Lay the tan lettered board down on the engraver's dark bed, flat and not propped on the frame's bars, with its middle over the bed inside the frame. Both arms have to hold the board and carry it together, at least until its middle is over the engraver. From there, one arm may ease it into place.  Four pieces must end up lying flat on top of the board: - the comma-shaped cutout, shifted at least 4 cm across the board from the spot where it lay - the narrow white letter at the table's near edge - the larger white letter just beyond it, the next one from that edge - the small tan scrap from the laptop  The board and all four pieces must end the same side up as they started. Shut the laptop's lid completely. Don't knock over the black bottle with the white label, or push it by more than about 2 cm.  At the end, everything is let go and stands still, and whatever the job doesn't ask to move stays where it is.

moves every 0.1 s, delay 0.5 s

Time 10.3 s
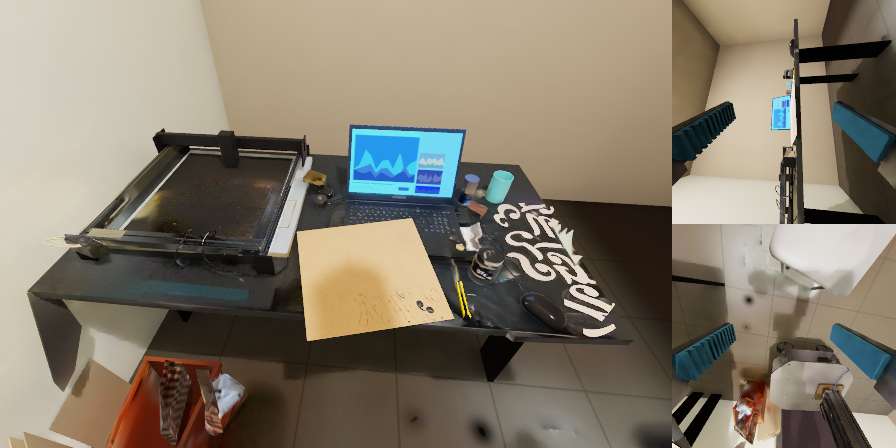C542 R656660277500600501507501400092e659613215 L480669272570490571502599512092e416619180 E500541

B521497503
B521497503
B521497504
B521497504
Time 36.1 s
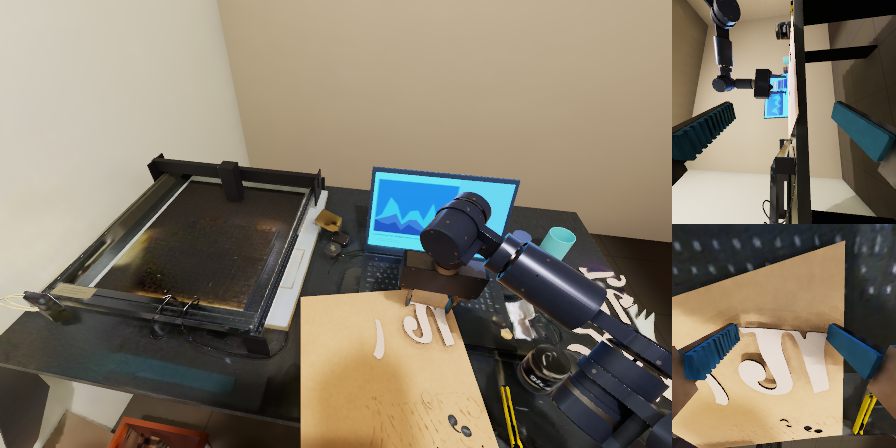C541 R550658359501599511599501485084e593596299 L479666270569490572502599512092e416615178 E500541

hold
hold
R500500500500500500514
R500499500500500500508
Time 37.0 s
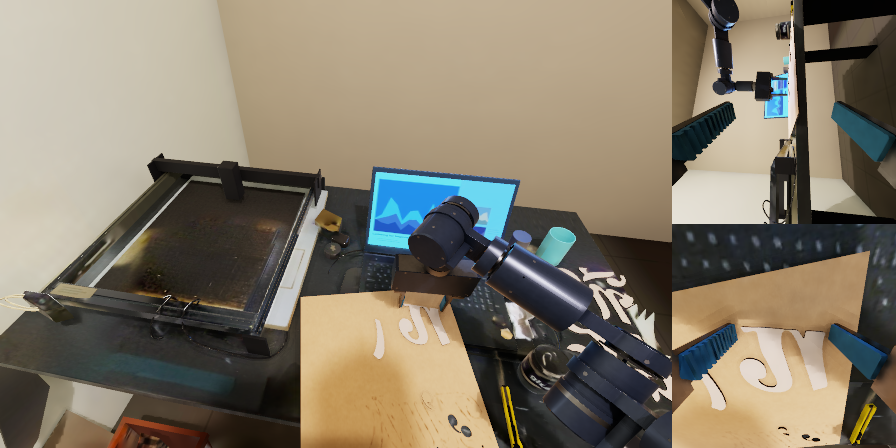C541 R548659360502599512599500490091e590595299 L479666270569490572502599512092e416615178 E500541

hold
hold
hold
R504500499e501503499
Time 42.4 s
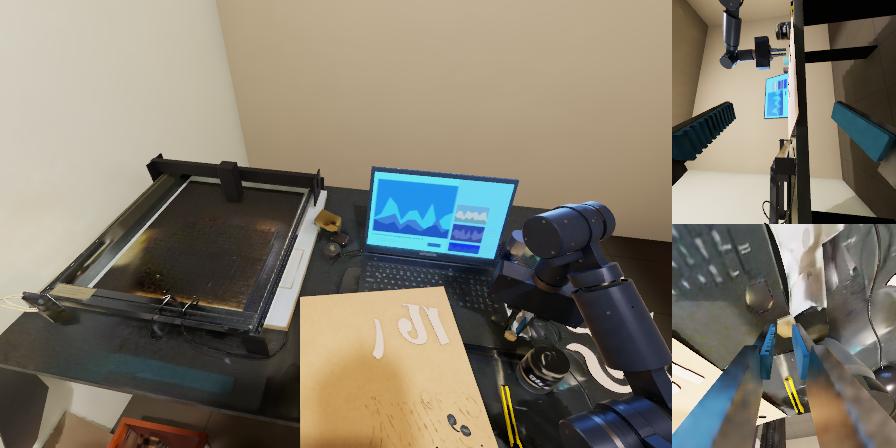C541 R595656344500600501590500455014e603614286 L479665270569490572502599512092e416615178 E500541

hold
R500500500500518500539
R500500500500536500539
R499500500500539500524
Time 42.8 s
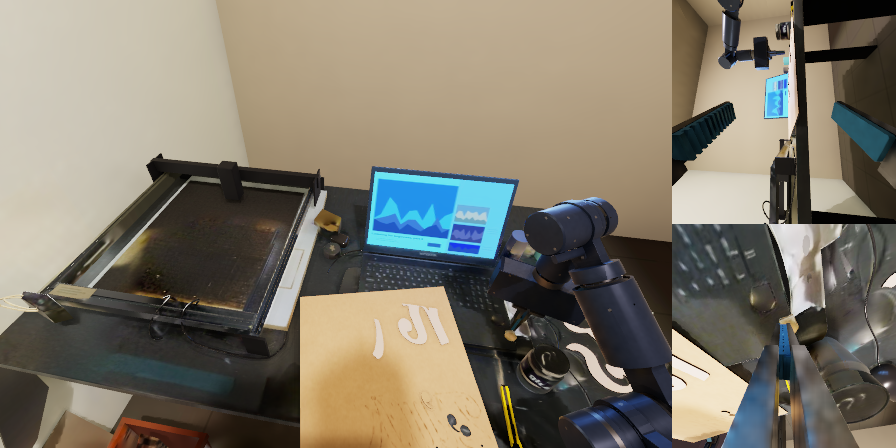C541 R595655345500600501590501455000e602614287 L479665270569490572502599512092e416615178 E500541

R499500500500539500500
R499500500500539500500
R499500500500539500500
R500500500500540500500
R500500500500540500500
R499500500500521500500
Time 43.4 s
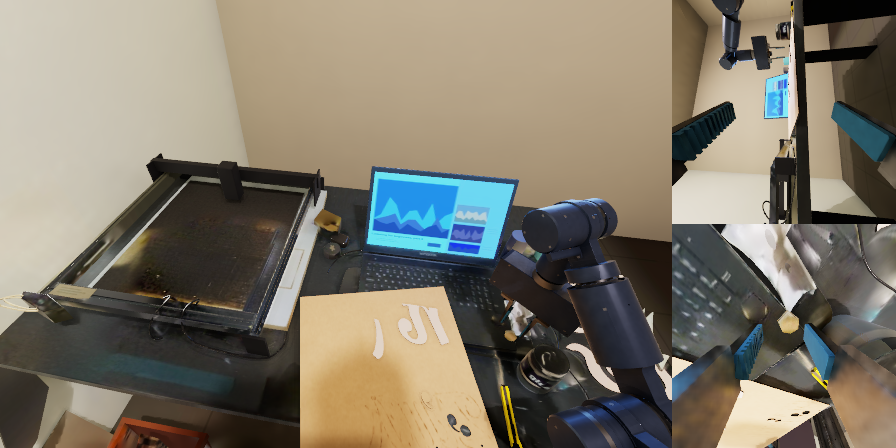C541 R594655344500600501556501417040e598614287 L479665270569490572502599512092e416615178 E500541

R499500500500503500500
hold
hold
R501502500
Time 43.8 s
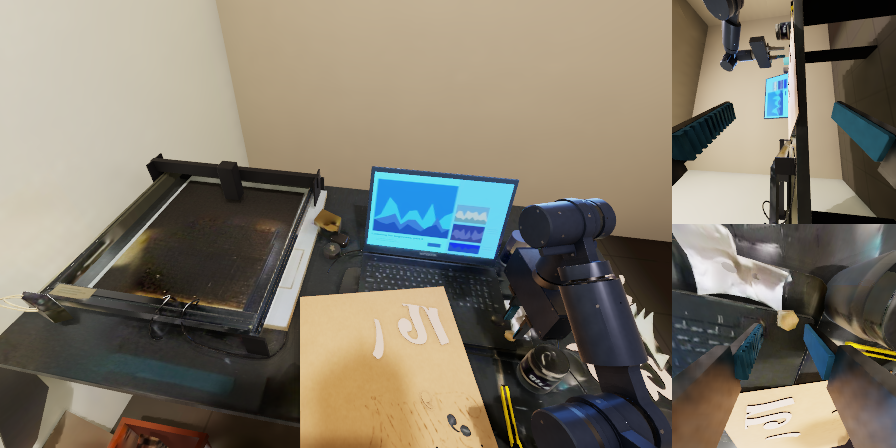C541 R594655345500600501496501400040e592614287 L479665270569490572502599512092e416615178 E500541

R501502500
R501502499500499500500
R500503499
R500503500
R501502500500499500500
R501502499
R500503499
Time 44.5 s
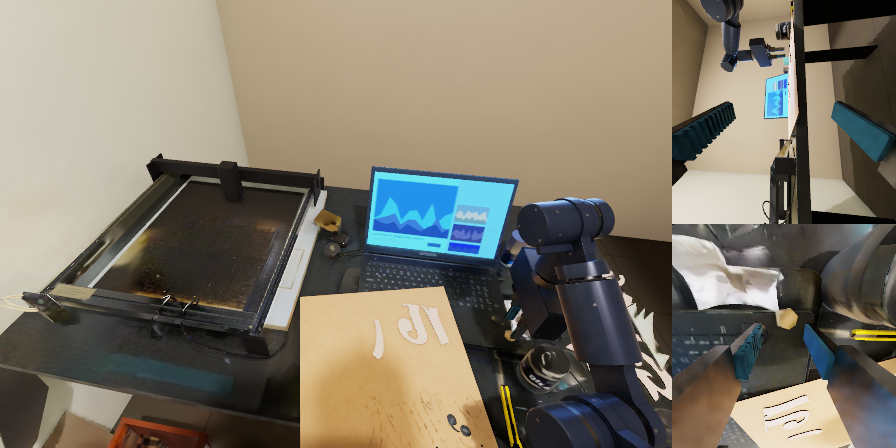C541 R594656345500600500486500401040e590614287 L479665270569490572502599512092e416615178 E500541

R500503500
hold
R501501500500499500500
R501502499
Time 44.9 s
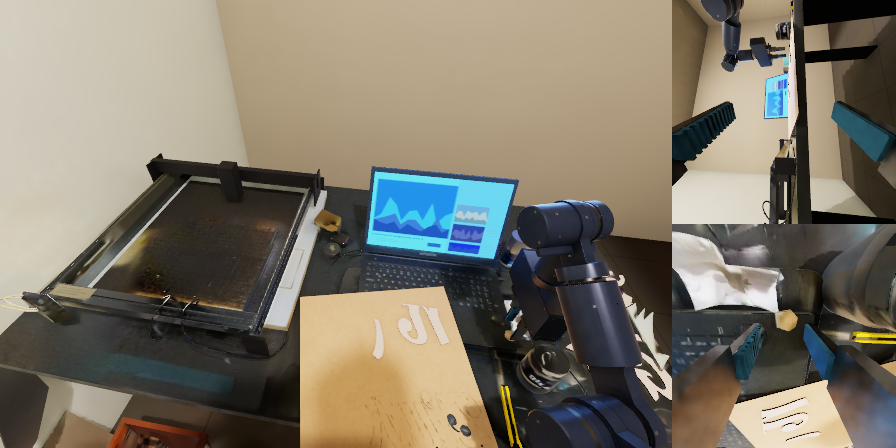C541 R594657344500600500487500401040e591615286 L479665270569490572502599512092e416615178 E500541

R500503499
R500502500500499500500
R501502500
R501503499
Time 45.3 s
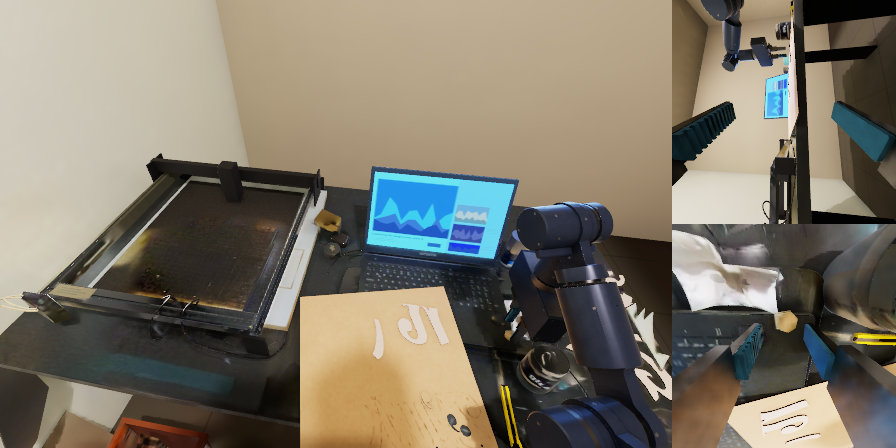C541 R594657344500600500487500401040e591615286 L479665270569490572502599512092e416615178 E500541

R501503499500499501500
R501502500
R500502500
hold
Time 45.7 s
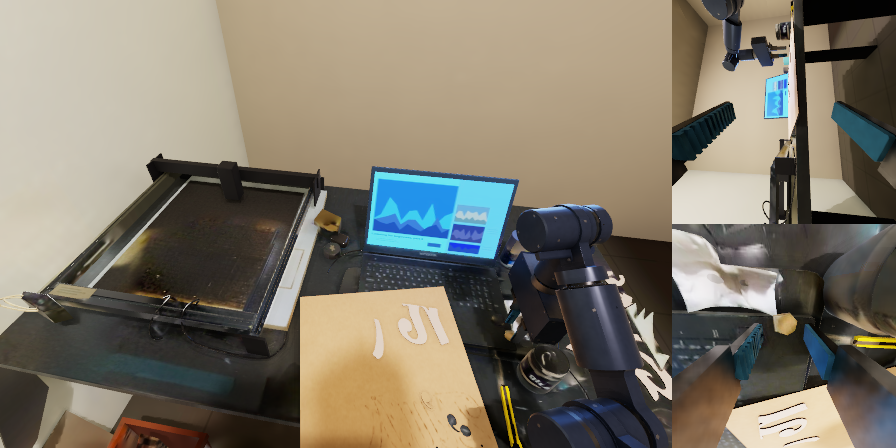C541 R595658344500600500488500401040e591616285 L479665270569490572502599512092e416615178 E500541

R501502499500499500500
R501502500
R500502500
R501502499500499500500
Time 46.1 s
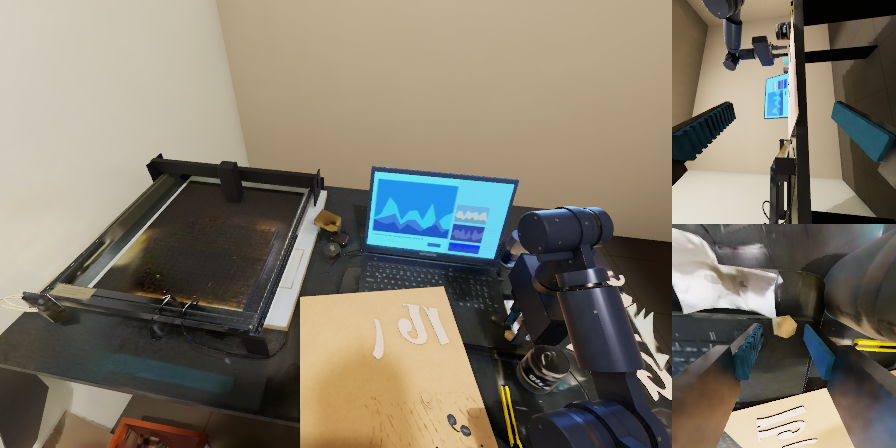C541 R595659344500600500489500401040e591616285 L479665270569490572502599512092e416615178 E500541

R501503499
R500503500
R501502500
R501502499500499500500
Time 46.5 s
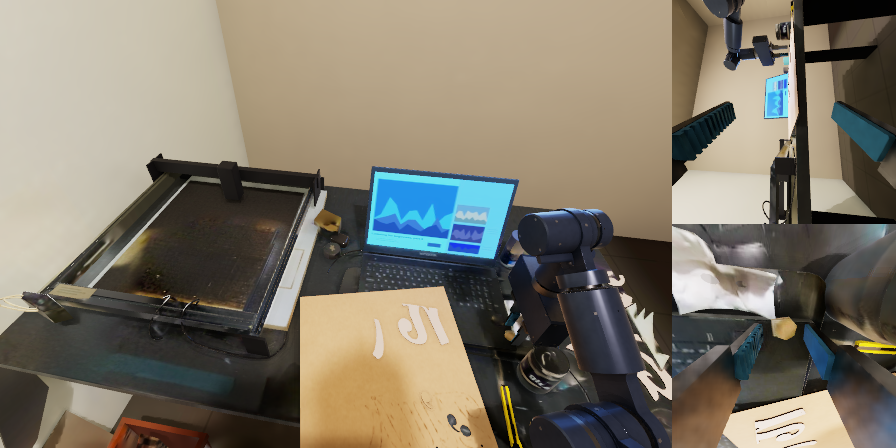C541 R595660344499600500490500401040e592617284 L479665270569490572502599512092e416615178 E500541

R500503499
R500502500
R500501500
R500502500
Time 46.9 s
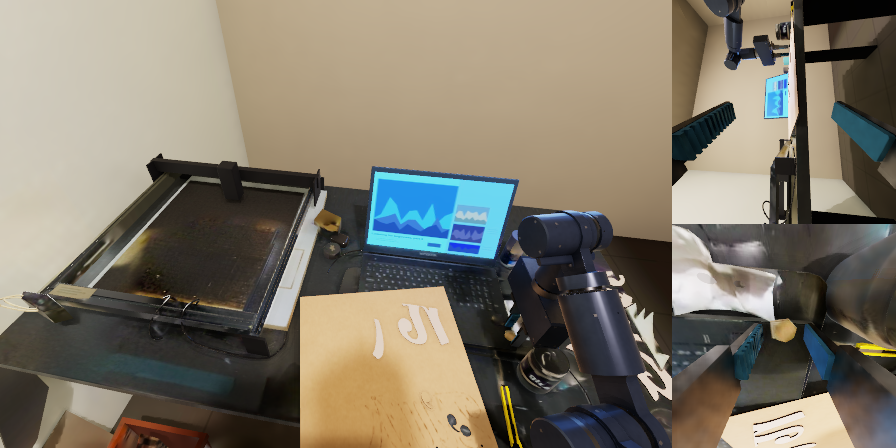C541 R595661344499600500491500400040e592617284 L479665270569490572502599512092e416615178 E500541

R500502500
hold
R500501500
R500501500
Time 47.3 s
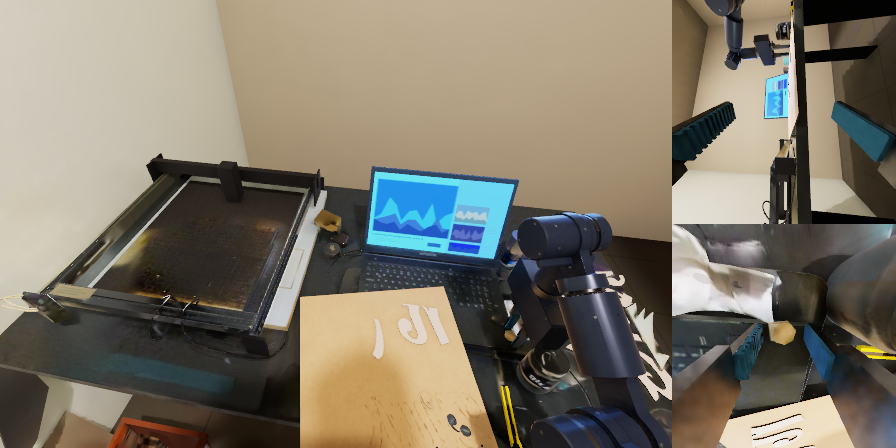C541 R596662343499600500492500400040e592617284 L479665270569490572502599512092e416615178 E500541

R500502500
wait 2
R500501500
R500502500
hold
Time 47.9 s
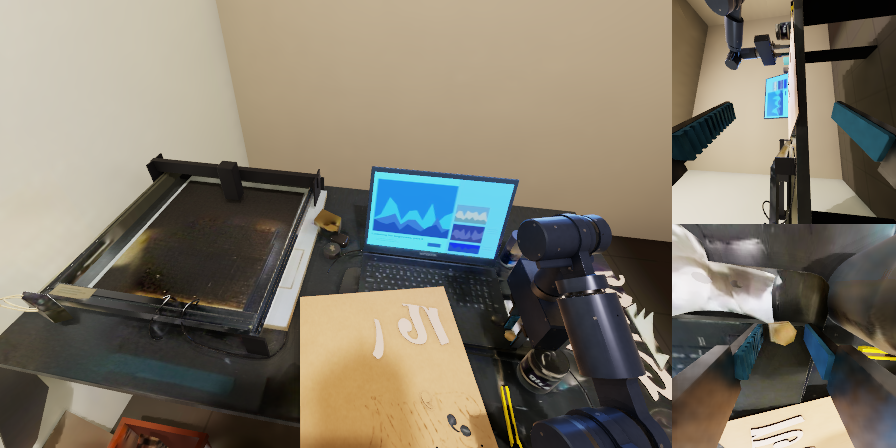C541 R595662343499600500492500400040e592618283 L479665270569490572502599512092e416615178 E500541

R500500500
hold
R500500500
R500499500
hold
R500499500500500500493
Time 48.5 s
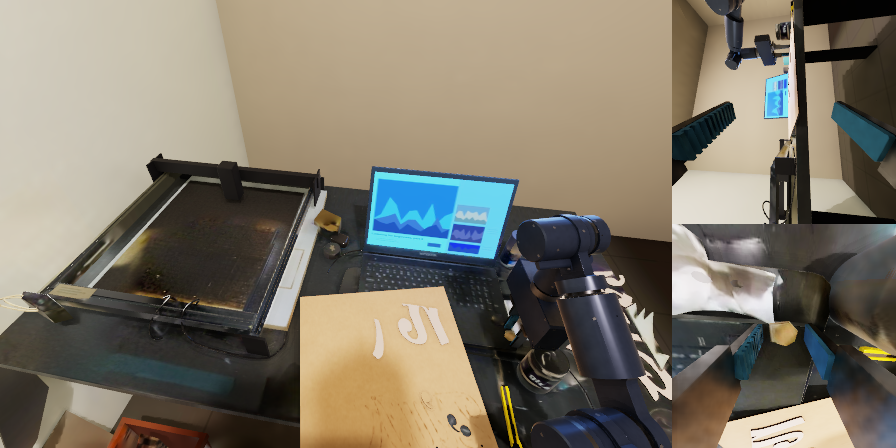C541 R595663344500600501492501400040e592618283 L479665270569490572502599512092e416615178 E500541

R500499499500500500493
R500500500500500500486
R500501500500500500486
R500485500500500500486
R500470500500500500486
R499480501500500500493
R500496501500500500493
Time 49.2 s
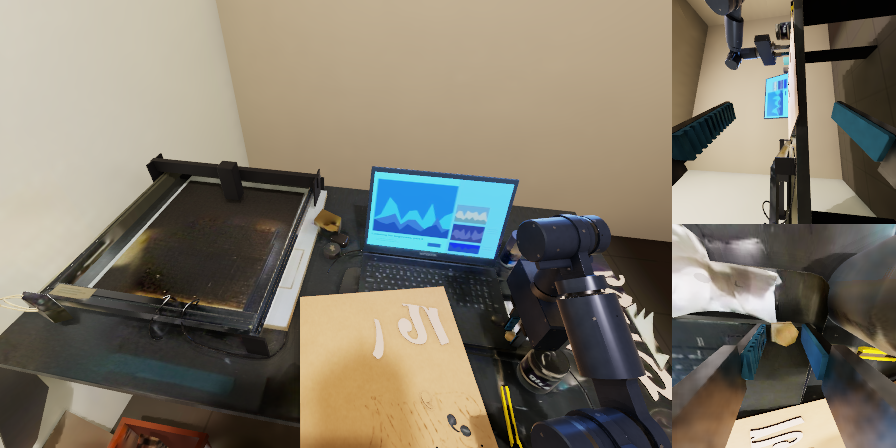C541 R596663343500600500492500400030e592617283 L479665270569490572502599512092e416615178 E500541

R500500500500500500493
hold
R498499501501499500490e501501499
R494497504503496499490e503502497
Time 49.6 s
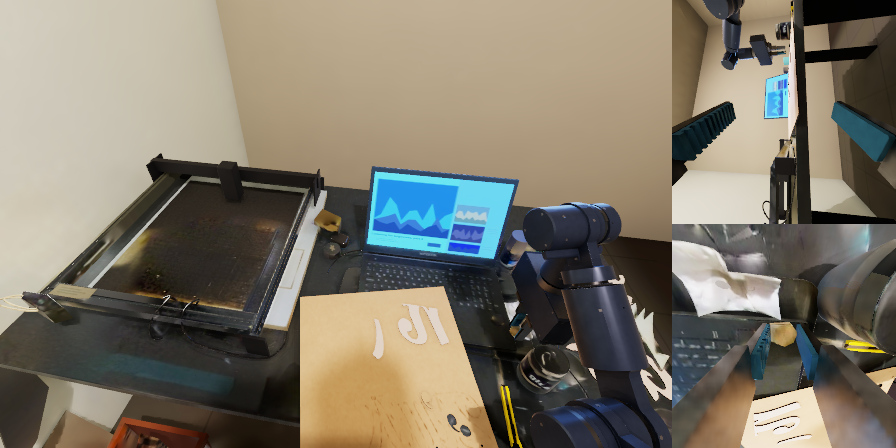C541 R596656343500600500492500400024e592616286 L479665270569490572502599512092e416615178 E500541

R487496507506491497490e505504496
R478496506507487496490e507505494
R469498502507483496490e509505493
R461502495506479497490e509506491
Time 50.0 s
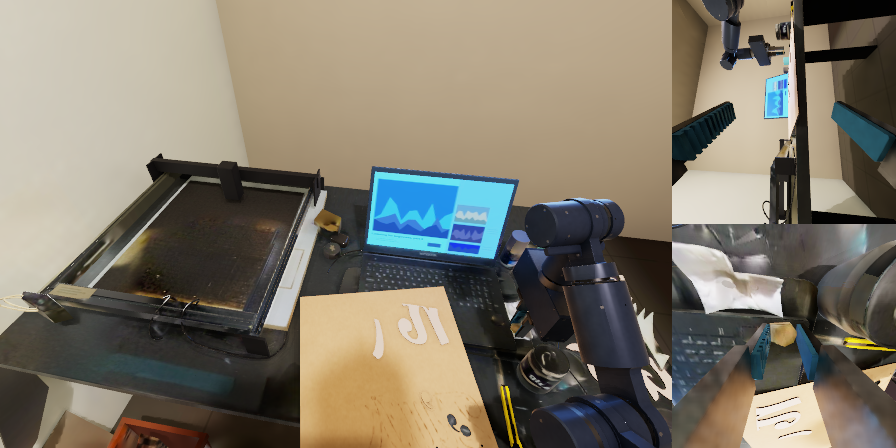C541 R596655343500600500492500400024e592615286 L479665270569490572502599512092e416615178 E500541

R455508486503477496490e508506491
R452514476501477497490e507506491
R454518469499478498490e507506491
R462519466497480498490e505505492
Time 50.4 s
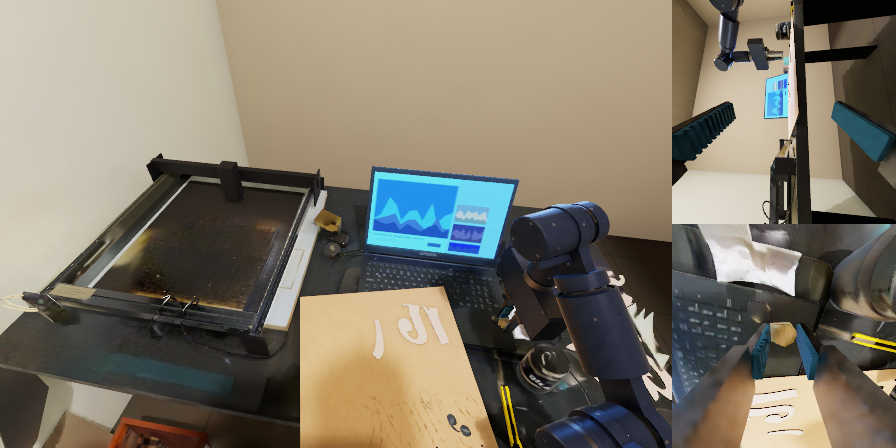C541 R588653346503600509508509401024e594616284 L479665270569490572502599512092e416615178 E500541

R472516469497484498490e503504493
R484510480498491499490e502503496
R494504492e501501498
R499501498
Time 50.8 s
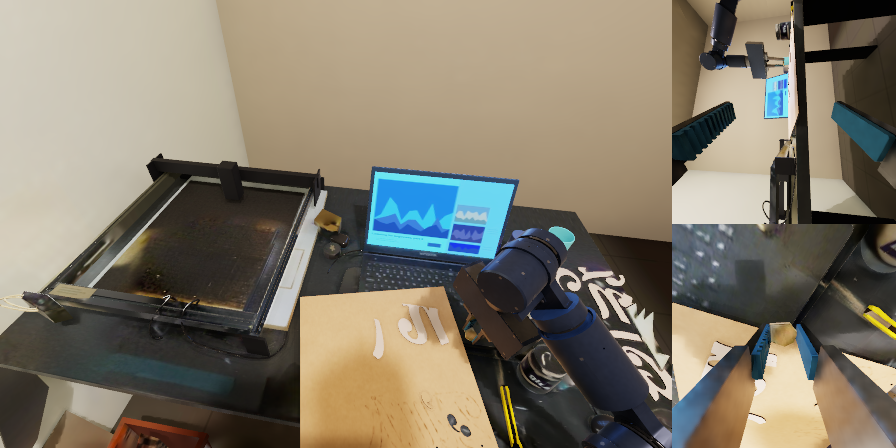C541 R568657338503599515541512410024e598619281 L479665270569490572502599512092e416615178 E500541

hold
hold
hold
R500500500500500500540
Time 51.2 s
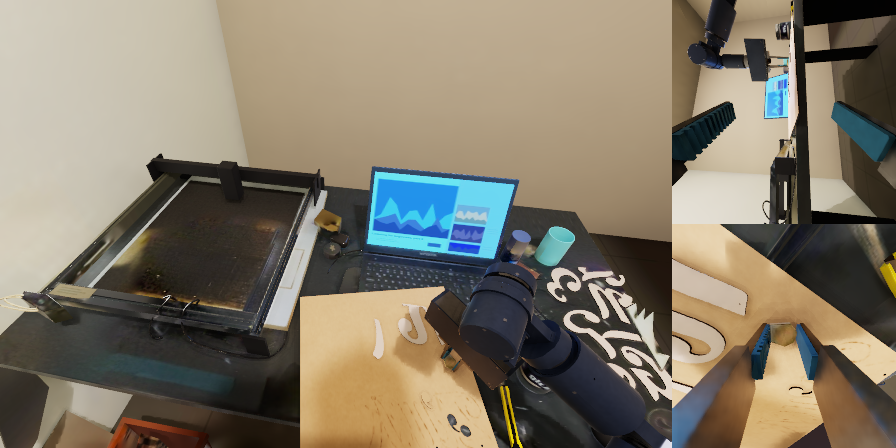C541 R558662328503599512558508419024e599620278 L479665270569490572502599512092e416615178 E500541

R500500500500500500540
R500490499500500500525
R500481498
R499488499
R499497500
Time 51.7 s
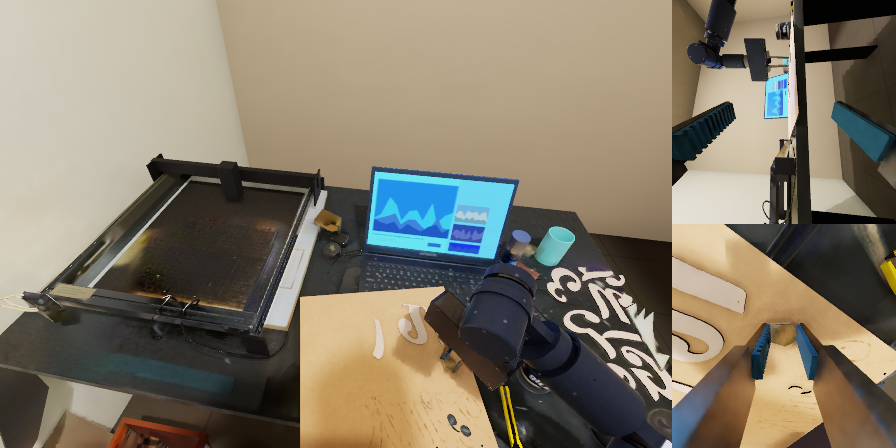C541 R558662328502599512558508419032e599620278 L479665270569490572502599512092e416615178 E500541

hold
hold
R497499500501497500500e501499501
R490498499502486499500e503496504
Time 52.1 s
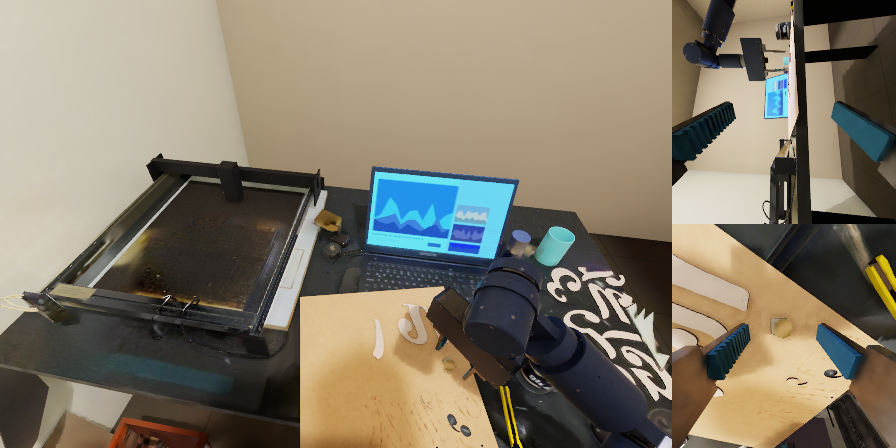C541 R558658327503599512558508419064e598619280 L479665270569490572502599512092e416615178 E500541

R482497497502474498500e505492509
R477499493502466496500e508489512
R476502487502460495500e509487513
R479506480500458494500e510487513
R485511476498460493500e509487512
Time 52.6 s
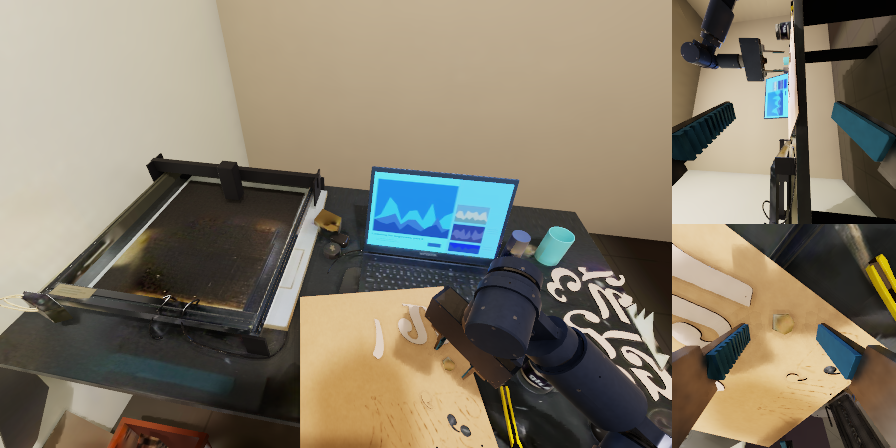C541 R555657326502599513566509425064e599618281 L479665270569490572502599512092e416615178 E500541

R491513475497466494500e508488510
R497512478497474495500e507491508
R500507487498484496500e504495504
R500502496499495499500e501498502
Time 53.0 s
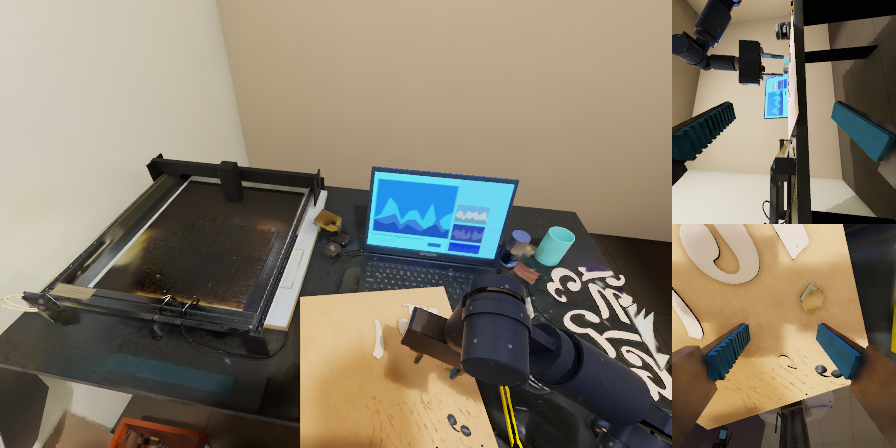C541 R547658322500599516595505468064e601614285 L479665270569490572502599512092e416615178 E500541

hold
hold
hold
hold
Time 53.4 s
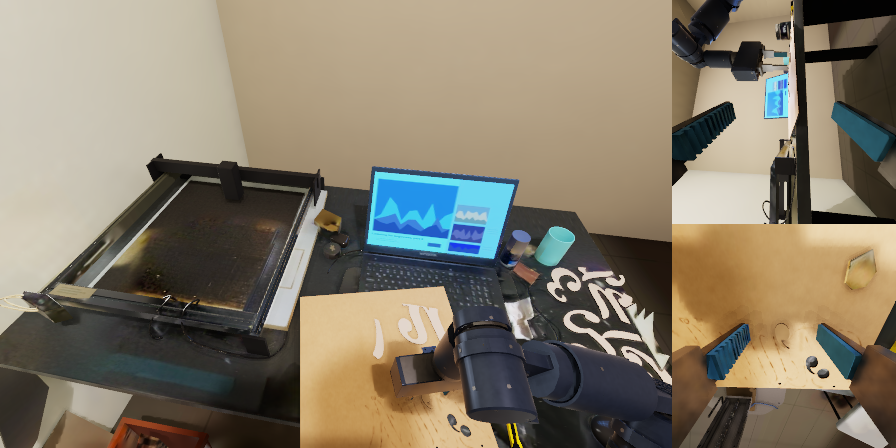C541 R543662312502599513599497514064e604610289 L479665270569490572502599512092e416615178 E500541

R500502500500500500493
R500503500500501500493
R500502501500501500486
R500502501500501500486
R500503500501501500486
R500503500501501500486
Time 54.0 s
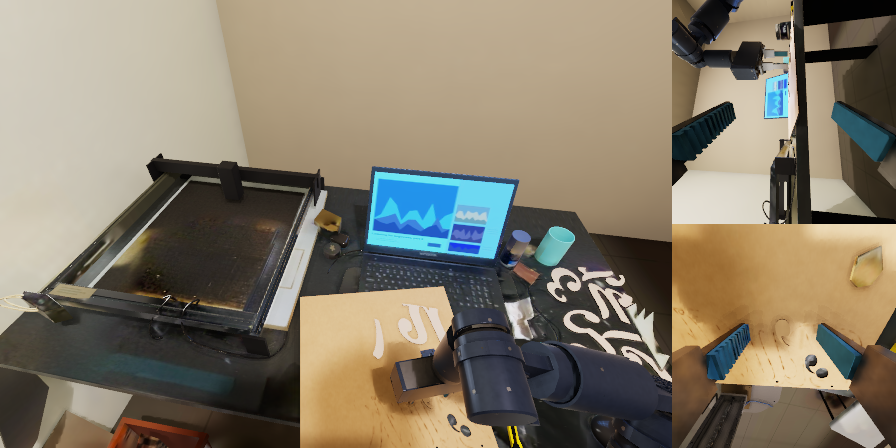C541 R543663311502599512598496517062e605609290 L479665270569490572502599512092e416615178 E500541

R500502500500501500492
R500502501
R500502501
R500502500
